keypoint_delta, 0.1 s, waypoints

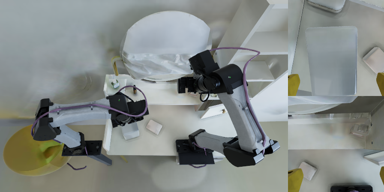R 212 560 367, 0 88 48, 100 -1 1, 94. L -87 720 282, -1 96 28, 96 -7 27, 94. Camera 878, -1 87 50, 100 1 0

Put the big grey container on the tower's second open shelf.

R500500500 L503513497486508495486495493
